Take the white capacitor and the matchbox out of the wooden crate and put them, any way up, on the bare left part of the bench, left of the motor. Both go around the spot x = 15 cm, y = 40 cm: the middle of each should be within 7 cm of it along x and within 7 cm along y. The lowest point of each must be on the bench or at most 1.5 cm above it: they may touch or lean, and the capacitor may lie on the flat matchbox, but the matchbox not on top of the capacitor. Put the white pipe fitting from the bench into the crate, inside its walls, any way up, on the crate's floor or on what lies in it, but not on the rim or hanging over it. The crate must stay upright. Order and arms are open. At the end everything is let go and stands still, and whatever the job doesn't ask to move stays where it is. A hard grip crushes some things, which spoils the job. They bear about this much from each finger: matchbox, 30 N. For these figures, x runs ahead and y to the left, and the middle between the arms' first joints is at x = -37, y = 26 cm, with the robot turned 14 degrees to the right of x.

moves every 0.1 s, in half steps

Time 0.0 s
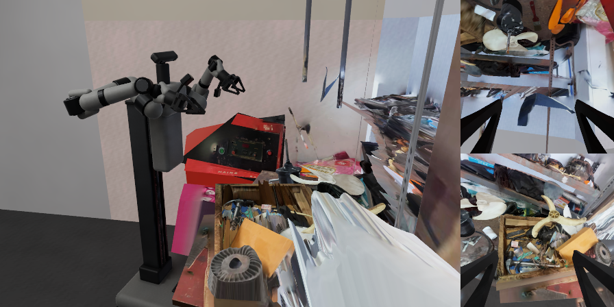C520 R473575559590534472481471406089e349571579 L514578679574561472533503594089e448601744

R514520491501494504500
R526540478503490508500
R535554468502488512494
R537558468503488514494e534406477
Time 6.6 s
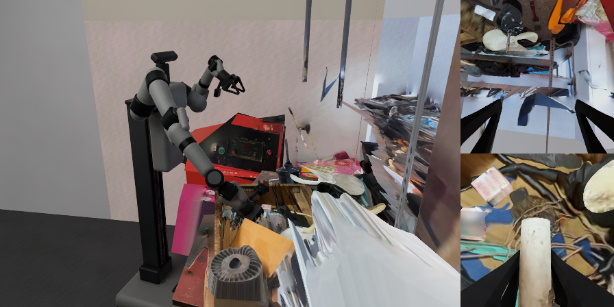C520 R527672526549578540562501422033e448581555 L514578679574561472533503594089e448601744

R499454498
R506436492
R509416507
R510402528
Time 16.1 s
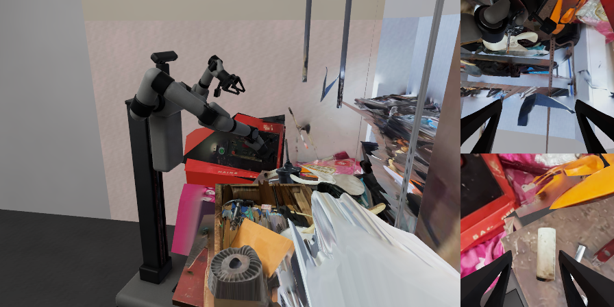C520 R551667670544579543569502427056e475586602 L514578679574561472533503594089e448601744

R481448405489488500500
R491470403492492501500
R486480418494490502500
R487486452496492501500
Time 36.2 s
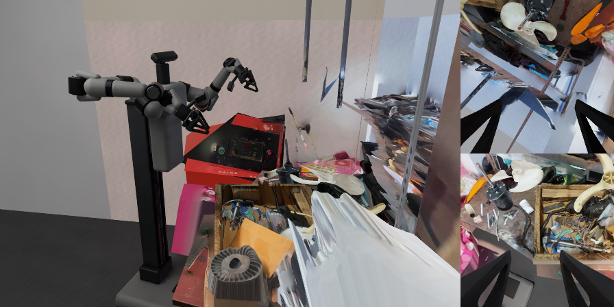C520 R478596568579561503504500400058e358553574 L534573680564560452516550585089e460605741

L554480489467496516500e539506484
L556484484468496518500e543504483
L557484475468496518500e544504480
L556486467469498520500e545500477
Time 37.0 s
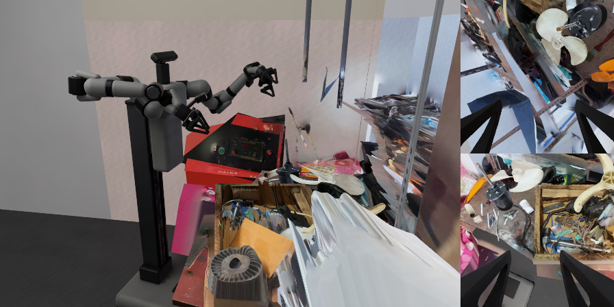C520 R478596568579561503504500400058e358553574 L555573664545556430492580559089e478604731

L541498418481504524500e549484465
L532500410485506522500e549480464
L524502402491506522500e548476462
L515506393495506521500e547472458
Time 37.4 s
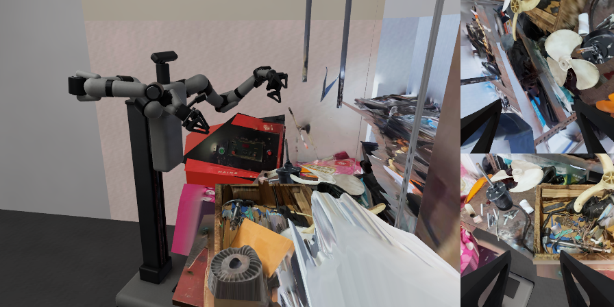C520 R478596568579561503504500400058e358553574 L561577645531558424478582553089e487601724

L506510387499506520500e544470457
L496514387502508518500e541466455
L487518388506508517500e540462456
L479522388509506514500e535460456
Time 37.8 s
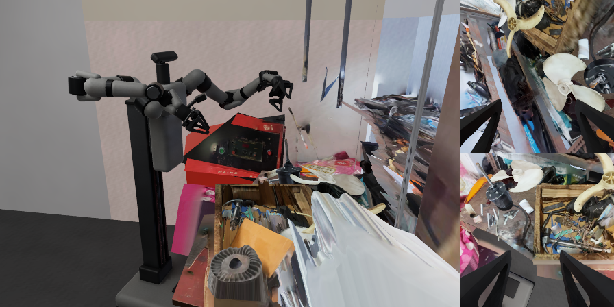C520 R478596568579561503504500400058e358553574 L559583621518564426469575558089e495594716

L472528391515506512500e531458455
L464536398518506508500e529456456
L461540408519504506500e523456458
L458544419522504501500e519454459
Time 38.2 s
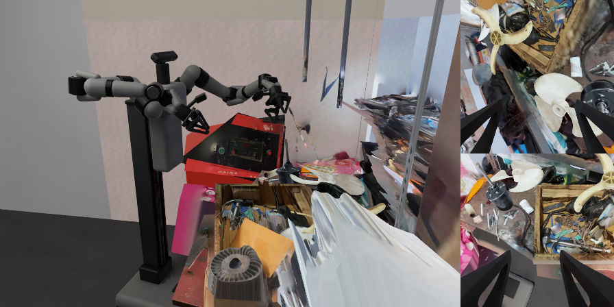C520 R478596568579561503504500400058e358553574 L551594602509576435466564569089e500586707

L458550430525502498500e515454459
L458552443526502495500e513454459
L462552454525502493500e510454462
L469554467526500491500e506454464
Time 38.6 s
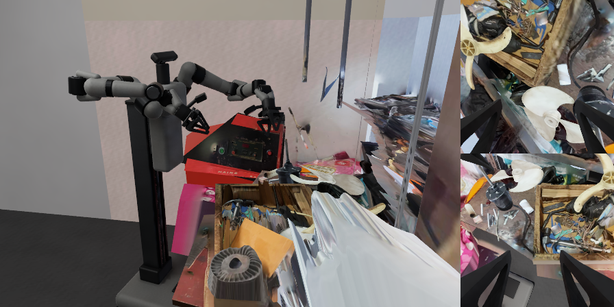C520 R478596568579561503504500400058e358553574 L542608591510587451468549581089e502577700

L475556477526498489500e502456465
L478552487524500485500e501458468
L486548497524500483500e498462471
L492544503524498483500e497464473
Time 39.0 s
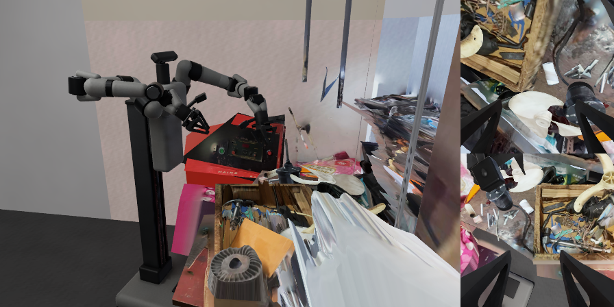C520 R478596568579561503504500400058e358553574 L537620590518593469472535589089e502570694

L496538508521498482500e497466473
L500534513519500482500e494468479
L505528515517500483500e495470480
L510524516515498484500e494474483
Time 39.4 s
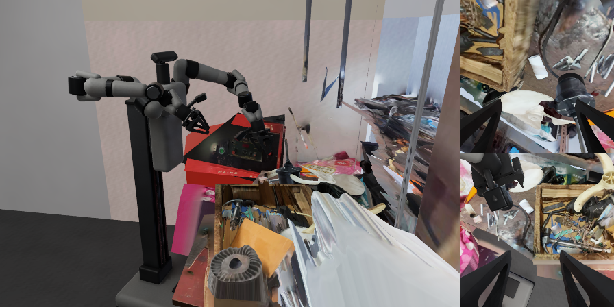C520 R478596568579561503504500400058e358553574 L537629594528595483474525593089e502564690

L507518514514500485500e495478485
L507512513510500488500e496482489
L508508512507500489500e497484491
L512504509505500490500e497488492
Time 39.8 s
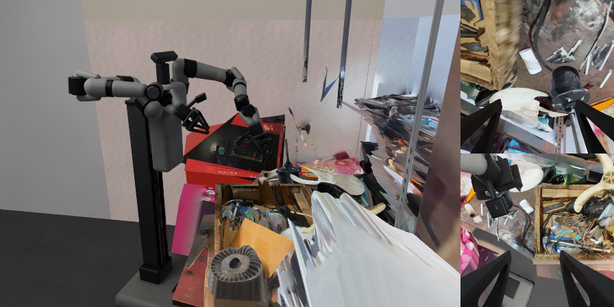C520 R478596568579561503504500400058e358553574 L538632597534593490476519595089e501561688

L508502504504500494500e498494494
L504498499e499496496
hold
hold
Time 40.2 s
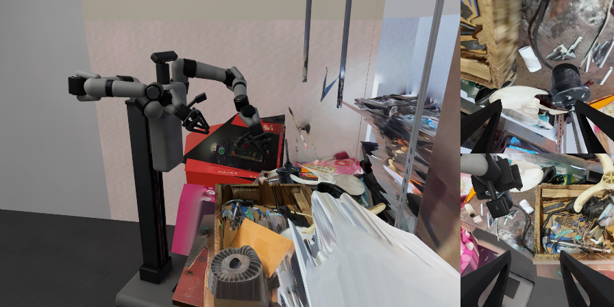C520 R478596568579561503504500400058e358553574 L538632597536593490476519595089e501561687

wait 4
L512520498501500497500
L522540496502502495500
L528558494504504492491
L524570491506506494491
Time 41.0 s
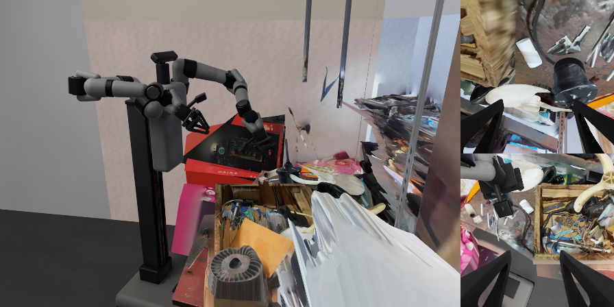C520 R478596568579561503504500400058e358553574 L545639597542591493478518596082e501564684

L520566491504508494495
L521562488502508495494
L526564489504506494494
L526568489506506494500
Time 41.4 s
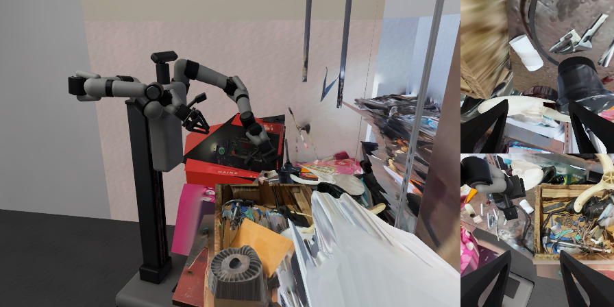C520 R478596568579561503504500400058e358553574 L552651596547588495482515597073e502571678

L524568485503506497500
L526568482502504499500
L527566486502504499500
L526556482
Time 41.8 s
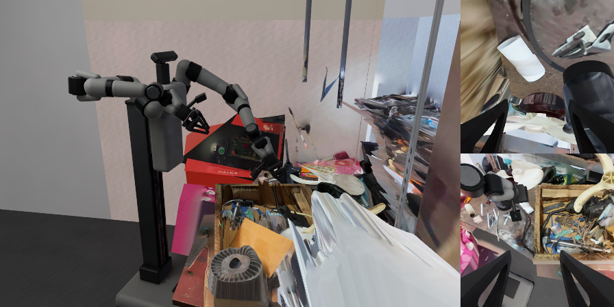C520 R478596568579561503504500400058e358553574 L559664595549587497484513598073e501579670

L519546481
L515538484
L510532486
L506526487
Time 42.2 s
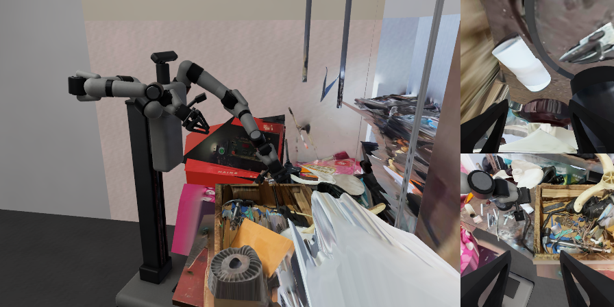C520 R478596568579561503504500400058e358553574 L563670593549587497485513598073e500584665

L504522488
L503518490
L502516493
L502514493
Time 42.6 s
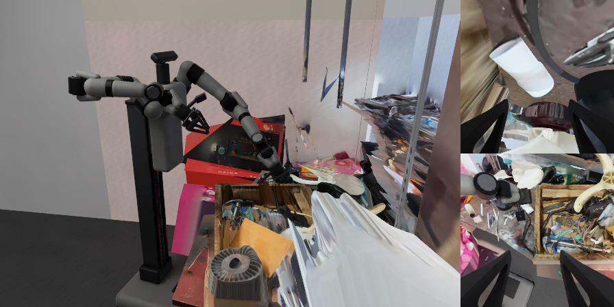C520 R478596568579561503504500400058e358553574 L565673592549587496485513598073e499586661

L502514493
L501514491
L499514492
L497510492
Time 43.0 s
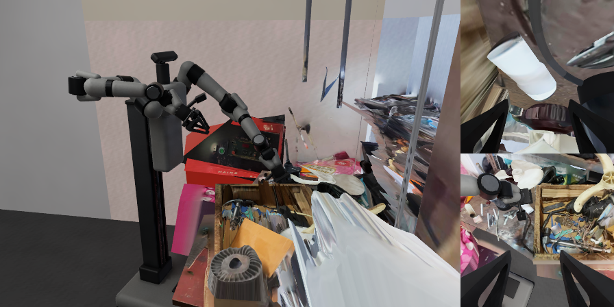C520 R478596568579561503504500400058e358553574 L566675591549587496485513598073e498587659

L496506495
L494504496
L495504498
L495504498
L496506499
L497504499
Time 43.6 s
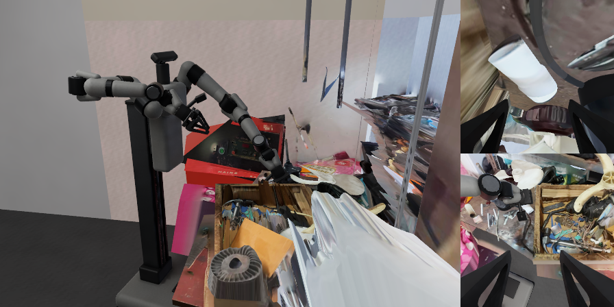C520 R478596568579561503504500400058e358553574 L566675591549587496485513598073e498588659

hold
hold
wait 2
L502506499500498500495
L504510499500498500495
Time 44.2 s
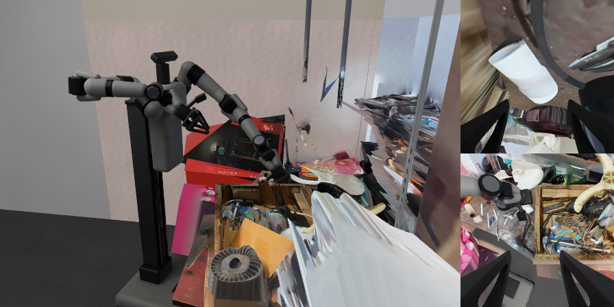C520 R478596568579561503504500400058e358553574 L566676591549587496484513598070e498588658

L503512497
L501512496
L501510496502500499500
L501512496
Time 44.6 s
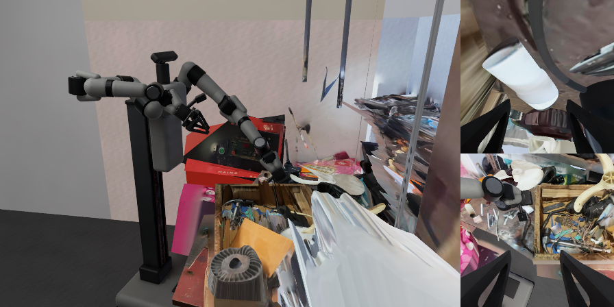C520 R478596568579561503504500400058e358553574 L567678591549587497484513598068e496589655

L502512495
L502512495500498500500
L501512497
L501512496
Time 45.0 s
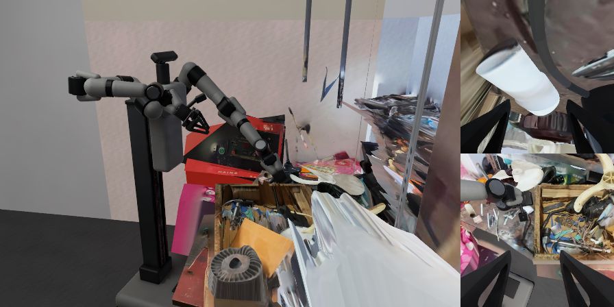C520 R478596568579561503504500400058e358553574 L568680591550587498483512598068e495590652

L501512496
L501512496
L500512494
L501512496
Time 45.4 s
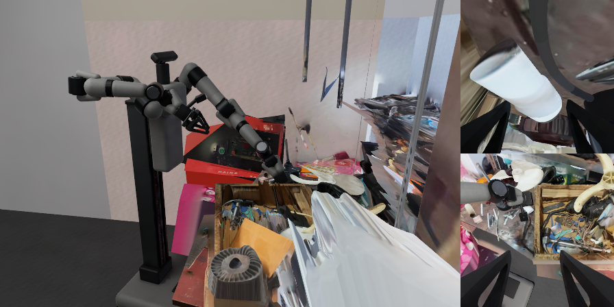C520 R478596568579561503504500400058e358553574 L570682591550587497483513598068e494591648

L499510496
L497512499
L502512499
L502512495
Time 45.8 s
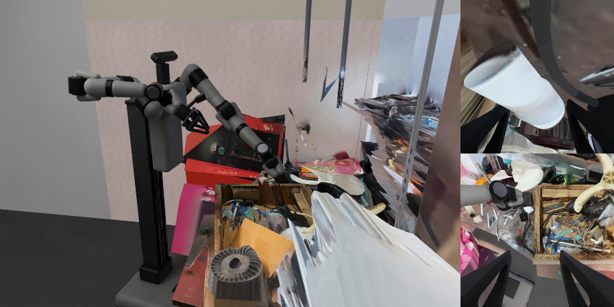C520 R478596568579561503504500400058e358553574 L571684590550587497484513598068e494595649

L499514498
L493512498
L495504498
hold
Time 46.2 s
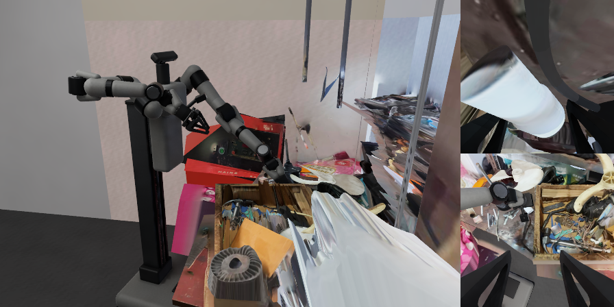C520 R478596568579561503504500400058e358553574 L571686590549587497484513598068e494598650

hold
hold
hold
L497500499503500501495
L497500499503500501495
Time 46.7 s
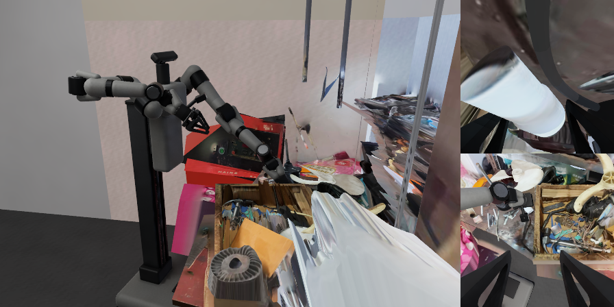C520 R478596568579561503504500400058e358553574 L571686590549587498483512598065e494598650

L497500499500500500490
L500502500500500500490
L503500503500498500490
L503498501500500500490
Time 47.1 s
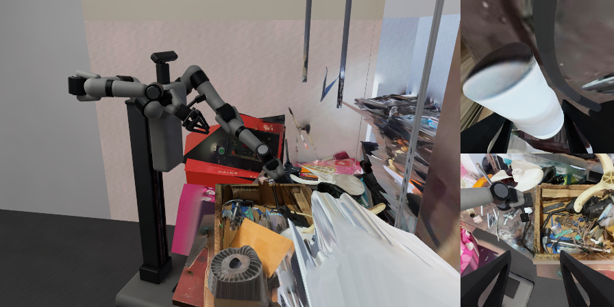C520 R478596568579561503504500400058e358553574 L570686590549587497483512598057e494598649

L500500500502500499495
L503498501500500500495
L496490501500500500495
L489480500500500500505
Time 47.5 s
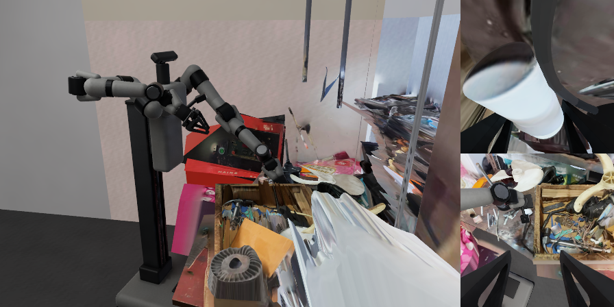C520 R478596568579561503504500400058e358553574 L567686589547588498484511598056e494596650

L493472509
L500460506
L499446509
L491436510e524448549
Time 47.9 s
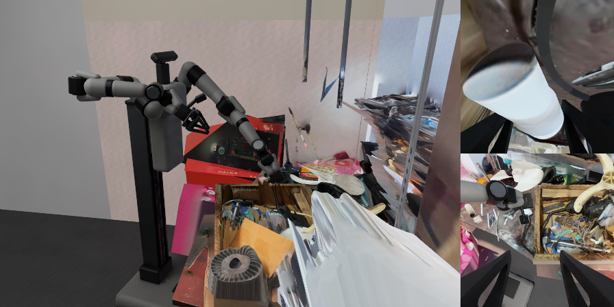C520 R478596568579561503504500400058e358553574 L563679589547588497484512598056e495587653

L479426512e525436553
L479412512
L469396509
L462390507
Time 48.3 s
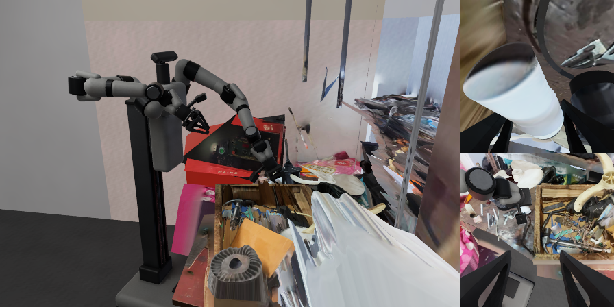C520 R478596568579561503504500400058e358553574 L555663590547588497484512598056e499574663

L466396499
L473404490
L490444495
L502478499
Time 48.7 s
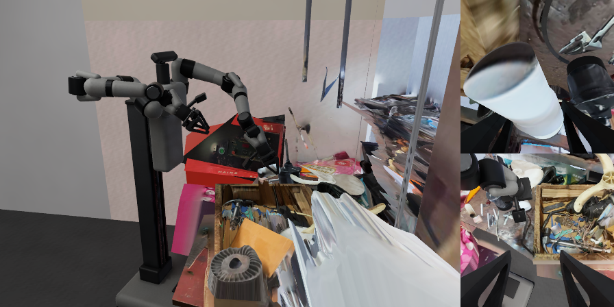C520 R478596568579561503504500400058e358553574 L549648588549587497485512598056e499564666

L510496503
L507498502
L505498502
hold
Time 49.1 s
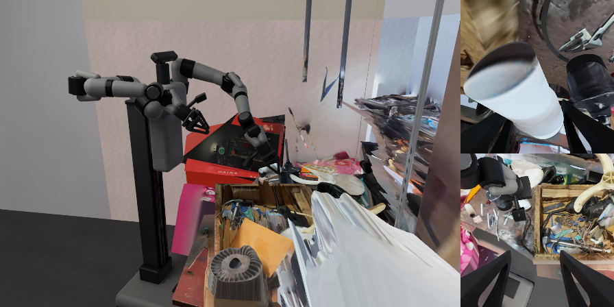C520 R478596568579561503504500400058e358553574 L550648588549587497484512598056e499564666

hold
hold
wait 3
L494492477498504501500
L486484454496508501500
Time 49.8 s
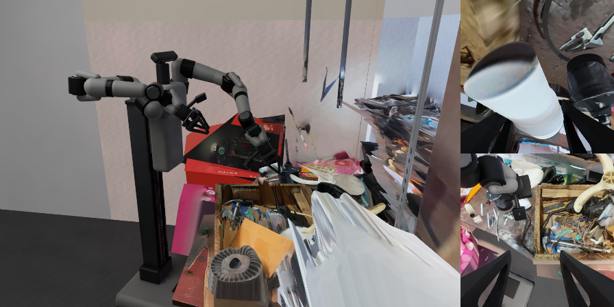C520 R478596568579561503504500400058e358553574 L551646587549587497484513598056e499564666

L478480433495512504500
L467484420495516504500
L468488422497516503500
L469496426497516503500
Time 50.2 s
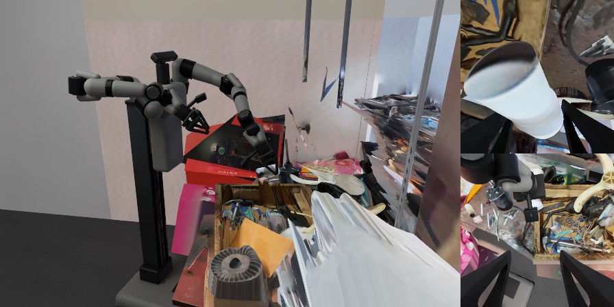C520 R478596568579561503504500400058e358553574 L546643573546588490492516598056e497565659

L469498426497516503500
L466500423495516504500
L472500446496512501500
L472506446494512502500
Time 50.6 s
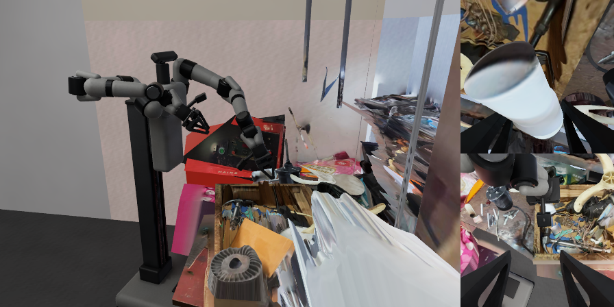C520 R478596568579561503504500400058e358553574 L541643562543589485499518598056e495568650

L470514434494514502500
L469516426495514504500
L464510441495512504500
L467524448496510501500
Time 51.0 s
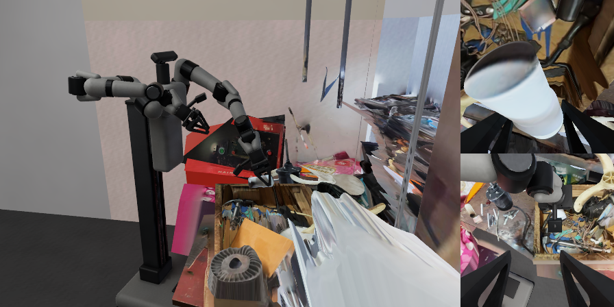C520 R478596568579561503504500400058e358553574 L537646551541589480504520598056e490572642

L475542449496508501500
L476558451497508503500
L468560458497508503500
L468558471499506503500
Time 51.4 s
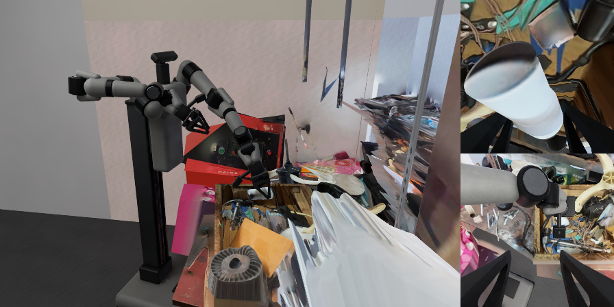C520 R478596568579561503504500400058e358553574 L537657545541589479506521598056e483578632

L477552483e494542489
L482540492e510544509
L488534496
L496530501
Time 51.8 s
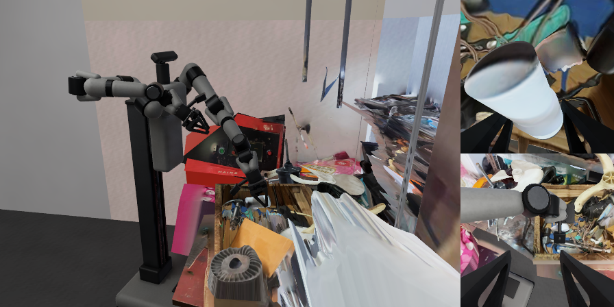C520 R478596568579561503504500400058e358553574 L535664544540589478507521597055e483585632

L493526498e505536509
L484520491e504536511
L491512493
L495514498
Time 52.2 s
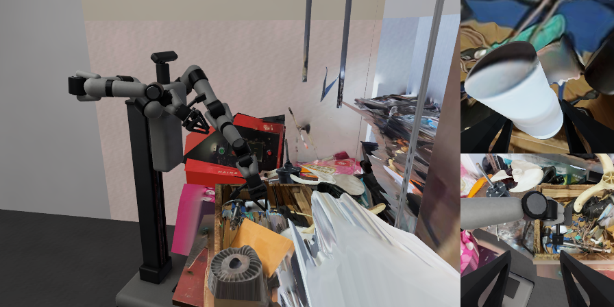C520 R478596568579561503504500400058e358553574 L535669544540589478507521598055e483591633

L494512496
L488512491e498524505
L488510491e498528507
L492506494498504501517
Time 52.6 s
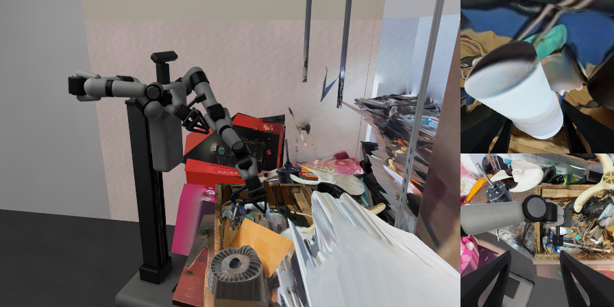C520 R478596568579561503504500400058e358553574 L534671543539589477507522597058e483594633

L495502498500502500517
L497500497500502500512
L497498497
L497500497
